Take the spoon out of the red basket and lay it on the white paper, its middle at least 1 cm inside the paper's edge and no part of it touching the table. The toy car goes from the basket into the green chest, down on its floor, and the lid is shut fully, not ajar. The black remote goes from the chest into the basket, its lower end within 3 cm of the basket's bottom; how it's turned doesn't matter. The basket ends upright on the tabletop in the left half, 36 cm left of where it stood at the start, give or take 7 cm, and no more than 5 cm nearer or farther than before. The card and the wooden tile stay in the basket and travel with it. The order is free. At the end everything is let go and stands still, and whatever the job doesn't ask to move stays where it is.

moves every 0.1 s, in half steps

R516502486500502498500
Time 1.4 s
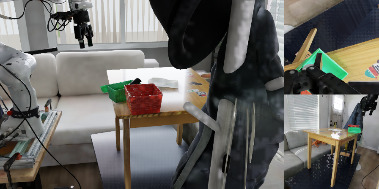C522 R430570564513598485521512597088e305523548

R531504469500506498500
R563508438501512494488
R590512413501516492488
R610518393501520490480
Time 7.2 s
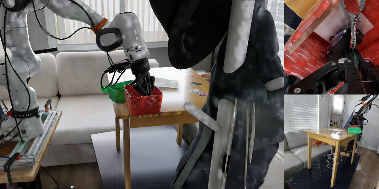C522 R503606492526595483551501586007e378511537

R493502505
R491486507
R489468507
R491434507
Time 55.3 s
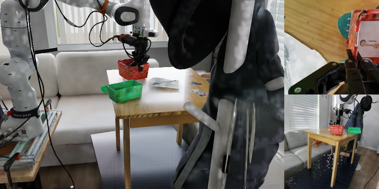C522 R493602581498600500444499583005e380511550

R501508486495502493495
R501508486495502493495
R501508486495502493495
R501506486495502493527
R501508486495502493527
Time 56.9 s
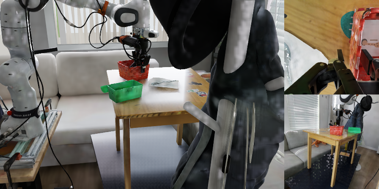C522 R494603581500600499444500583032e380511550

R493500489
R493500489
R493500489
R493500489
R493500489
R493498491
R492498495
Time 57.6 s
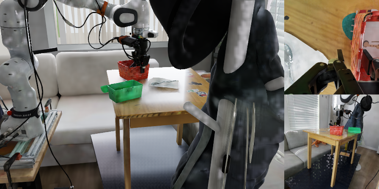C522 R494603580501600498445502583032e379511550

R496498498
hold
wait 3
R500480500
R500460500
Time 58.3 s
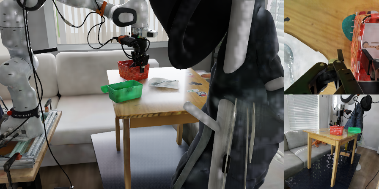C522 R493602580501600498445503584032e378510550

R491436493
R479418488
R437426465496500502500
R403438445492498499500
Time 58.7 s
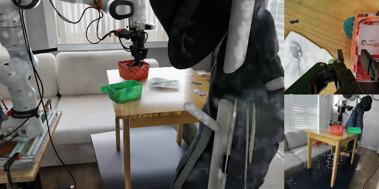C522 R491592577504600496446506584032e371509550

R373474430473498487500
R352504418454496475500
R348530415436496461494
R349544422427498452494
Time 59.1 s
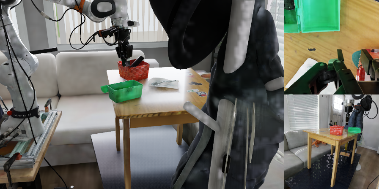C522 R474592565515595473448531580030e350507553

R372558422430498454492
R396566417438500457500
R442558423461500470500
R479550433478500482500
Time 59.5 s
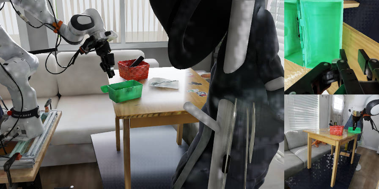C522 R459602555532579448456562565024e329512558

R502526458491500491500
R512506479
R514496498
R513490505
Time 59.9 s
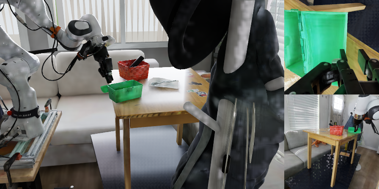C522 R458605550534577446458564564024e327513560

R513490507
R511490507
R511490507
R511490507
R511490507
R511490507
R512490505
R512492503
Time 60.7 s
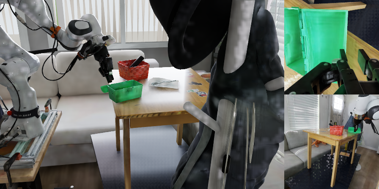C522 R459605551535576446458565564024e327513560

R508494501
R506498501
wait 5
R502504502
R502504502
R500504502
hold
hold
hold
R507514491
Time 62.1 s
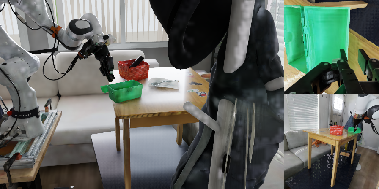C522 R460604551535576445458565564024e328512561

R514526479
R521538472502502502495
R523546468502502500495
R519546472502502500495
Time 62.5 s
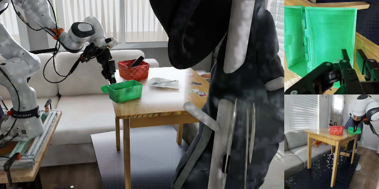C522 R463608547534576445458565563018e332511561

R514540477
R510534485
R507530487
R505520492
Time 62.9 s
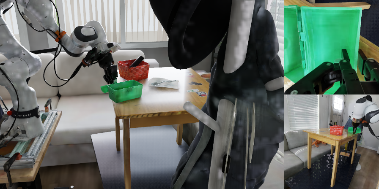C522 R465612544534576445458565564018e337510561

R500514496
R496510500
R496510502
R496510502502500500494
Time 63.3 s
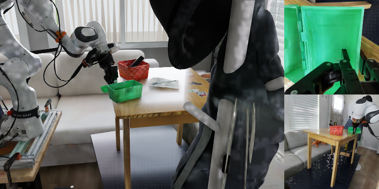C522 R465612544534576445458565564017e338510561

R496510502502500500494
R496510502502500500495
R496508502
R496506500
R496506500
R496506500
R496506500
R496506500
R496506500
R496506500500500500495
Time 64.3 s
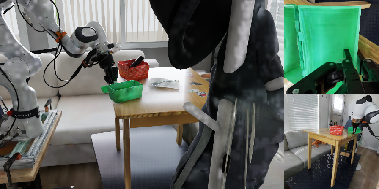C522 R465613544534576445458565564011e339510561

R494506499500500500495
R494506499
R494508499
R494508499
R494508499
R494508499
R494508499
R494508499
R494508499502500502490
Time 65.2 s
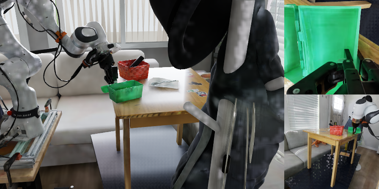C522 R465613544535576445459565564010e338510561

R494508499
R494508499
R494508499
R494508499
R494508499
R494508499
R494508499
R494508499
R491500505508500505490
R489494509515500510490
R484482518526498517490
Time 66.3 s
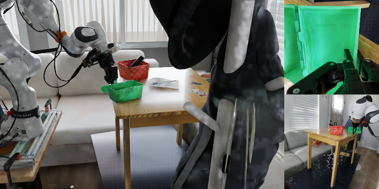C522 R465612544534578447458563566010e338510560

R481472524537496526490
R483464528543496531490
R485462531547494535490
R487462531546492537491
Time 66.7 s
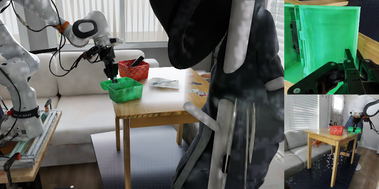C522 R464607547525590464452544576008e336509555

R489464531548490537492
R491466529548490539493
R493466527550490540493
R495464528550492542493
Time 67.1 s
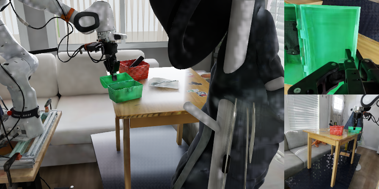C522 R463602548512598485447519583007e339508550

R497462526552490542493
R497462526552490542493
R499460524552490540493
R502460522552490540493
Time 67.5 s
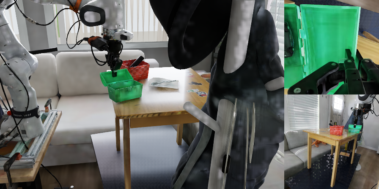C522 R463597548496600508446491584007e347507546

R502460520554490540493
R504460517554488540493
R507460513554488538493
R511460507554490538493
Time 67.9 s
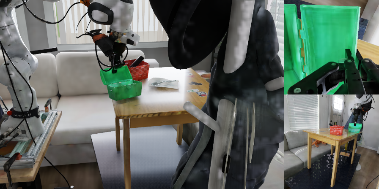C522 R463592548479593531450463578007e360507543

R514460503555490536493
R518460498555490536493
R521460494555490534493
R523460490553492534493
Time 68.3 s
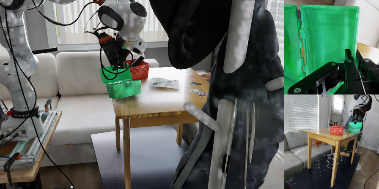C522 R463588547465578552458437566007e375510539

R524460486553492532493
R526462483553492532493
R526464479553492530493
R529464477555492530493
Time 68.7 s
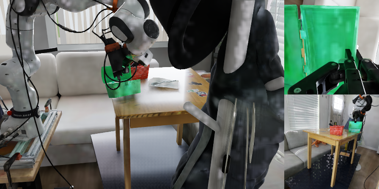C522 R465585544454557568471418549007e391516534

R531466473553494528493
R531468471553494528493
R531470469554494526493
R530472465554494526493
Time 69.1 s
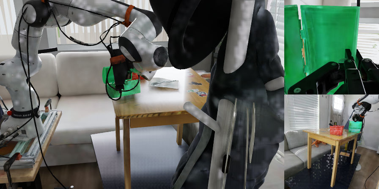C522 R468583540448530580485405526007e404527526

R530476463550494525493
R525478472536494518493
R523480474531494515493
R518480478525494511493
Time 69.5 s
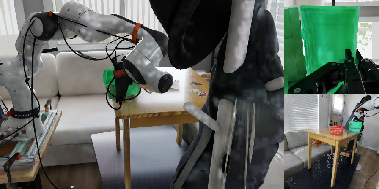C522 R470583535447509584496400508007e412537519

R516478482521496510493
R514480483521496510493
R511482487517496508493
R509484487515496506493
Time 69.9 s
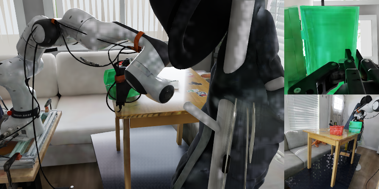C522 R471583532448499585501400500007e414542515

R507486487517494506493
R507486487515494506493
R505486490512494505493
R505488494510494503493
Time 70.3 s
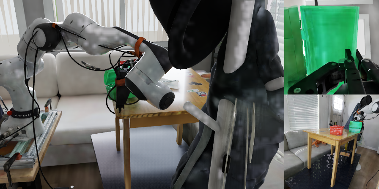C522 R472583530448493585504400495007e415545513

R502488498506494501493
R502488500504494498493
R502488500504494498493
R502488500504494498493
R502488500504494498493
R502488500504494498493
R502488500504494498493
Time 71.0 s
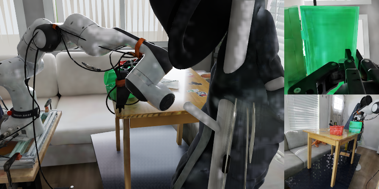C522 R472583530448492585505400494007e416546513

R502488500504494498493
R502488502
R502488502
R502488504
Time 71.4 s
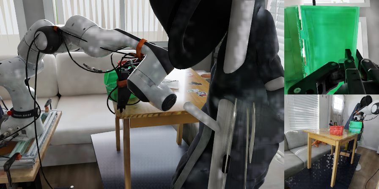C522 R472582530446492584505400493007e417548512

R500488504
R500488504
R499490506
R499490506
R499490506
R499490506
R499490506
R499490506
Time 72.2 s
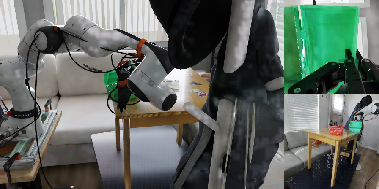C522 R472582530446492584504400493007e417548512

R500490504
R500490502
R498492500
R498492500
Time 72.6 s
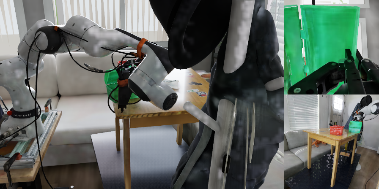C522 R473582530446492584504400492007e417548513

R498494498
R498496498494502497514
R498498498487502493508
R498504498475502485533
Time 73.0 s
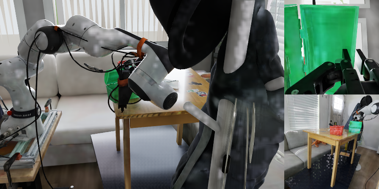C522 R473582530446493584503400494016e417547513

R498512500464502478525
R496516502455500471523
R494518501451500467514
R492516501449500464506
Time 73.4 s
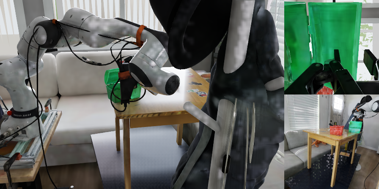C522 R474584530446514583493401513041e415542516

R490518499450500462500
R486518499449500464500
R480518500451500465500
R476516499453500465507
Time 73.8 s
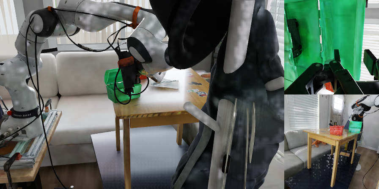C522 R476586531450542576479409536041e409533523

R474516499453500465507
R475516491455500465506
R478518482455498465500
R485520468461498470500
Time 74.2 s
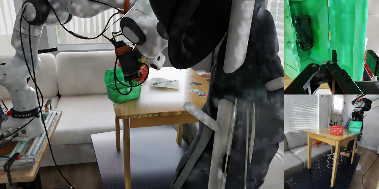C522 R477587530458564564467423555048e401523529

R491524457467498472500
R495534451474496477500
R500542448478496482500
R499536450478494482510
